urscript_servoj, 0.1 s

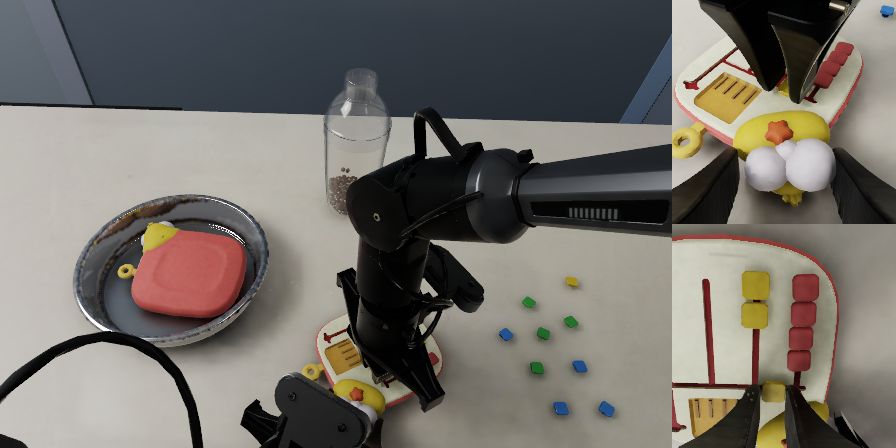R joints 49 114 -70 6 59 102, 228 -56 37, -5 -1 -100, -87 -50 5, 13. L joints -82 121 -35 -63 -52 8, 177 -25 23, 74 -42 -52, -49 -87 1, 54. Camera 0 7 509, 68 -2 -73, 3 -100 4
servoj([0.8636, 1.9860, -1.2158, 0.1109, 1.0304, 1.7816]) # right
rq_move(223) # right
servoj([-1.4271, 2.1094, -0.6075, -1.1012, -0.9033, 0.1388]) # left
rq_move(116) # left

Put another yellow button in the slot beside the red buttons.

servoj([0.8522, 2.0125, -1.2722, 0.1102, 1.0351, 1.7794]) # right
rq_move(255) # right
servoj([-1.4260, 2.1097, -0.6071, -1.1034, -0.9026, 0.1409]) # left
rq_move(221) # left
